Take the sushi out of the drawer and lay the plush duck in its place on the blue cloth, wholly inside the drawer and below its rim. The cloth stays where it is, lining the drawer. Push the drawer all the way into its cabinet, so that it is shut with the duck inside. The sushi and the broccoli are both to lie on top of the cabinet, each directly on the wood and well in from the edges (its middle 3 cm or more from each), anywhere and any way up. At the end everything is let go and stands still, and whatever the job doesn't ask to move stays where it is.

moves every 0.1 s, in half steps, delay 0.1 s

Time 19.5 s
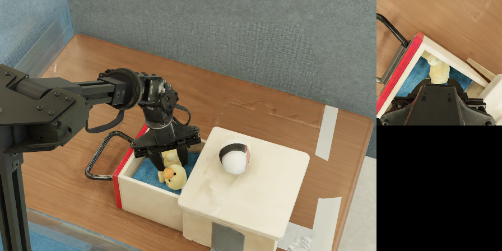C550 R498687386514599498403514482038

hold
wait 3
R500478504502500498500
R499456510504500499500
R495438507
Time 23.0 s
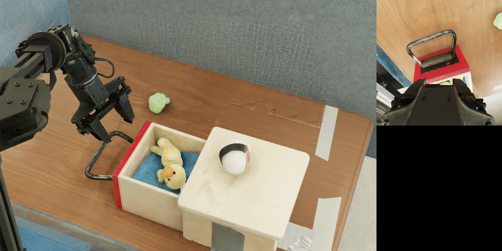C550 R477675392538591482439510421039

R494560501481464492500
R504570497479464491500
R511568493481466492500
R524542487489482495500
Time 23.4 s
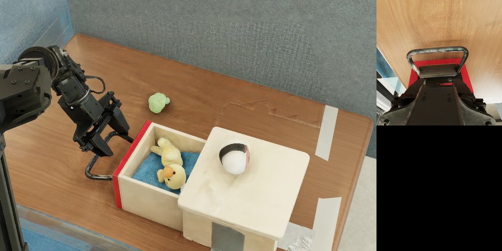C550 R477686392548586482460503409039

R534520482496496498500
R549506480
R559504475
R568502470
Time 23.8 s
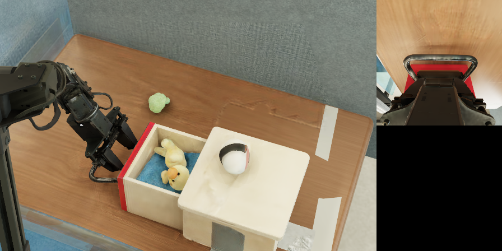C550 R483690389549585482464501407039

R570502470
R568500470
R566500472
R545500481
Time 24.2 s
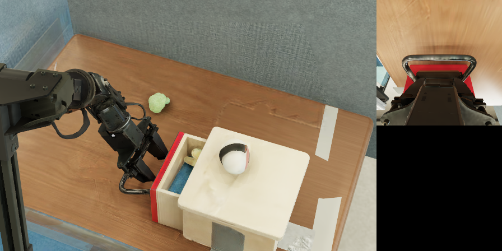C550 R495690385549585482464501407039

R541502481
R538502483
R541500481
R532500484
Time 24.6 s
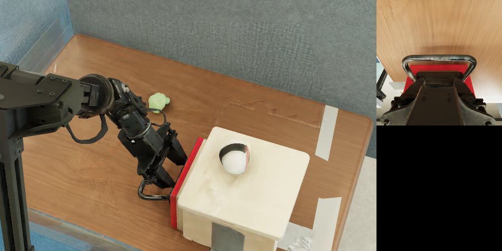C550 R501690382549585481463501407039

R528500485
R524502487
R524500489
R524500489
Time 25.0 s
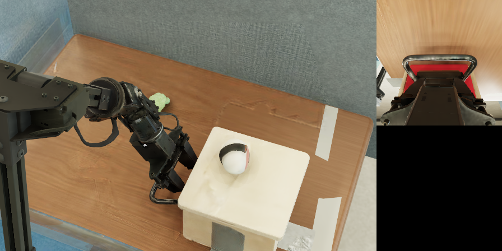C550 R504690381549585481463501407039

R522500489
R522502489
R519500492
R515500494
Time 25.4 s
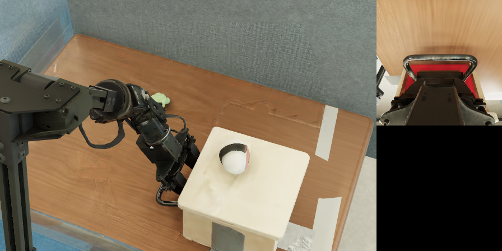C550 R506690380549585482463501407040

R513502492
R513502492
R513500492
R513500492
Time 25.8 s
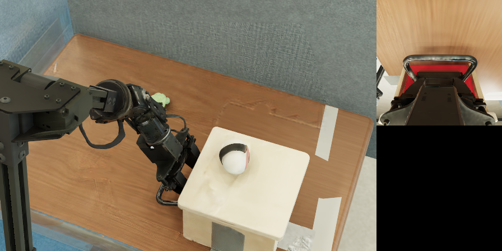C550 R506690380549585482464501407040

R513500492
R511502491
R511500493
R509498495
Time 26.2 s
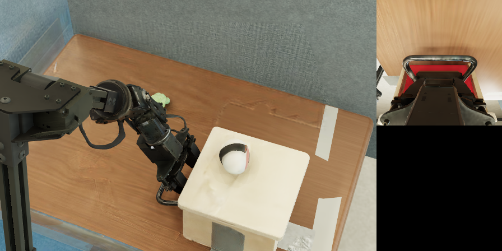C550 R506690380549585483464502407040

R507500495
R485488506504512500500
R463476520508522501500
R452476526510528503509
R443482539511524505509
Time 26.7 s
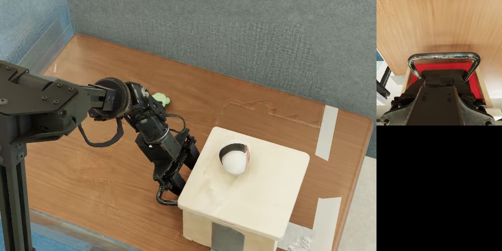C550 R504687379546586477452502412043

R448490544511526505505
R461496542513530506500
R471502541513534508500
R475508539511534507500
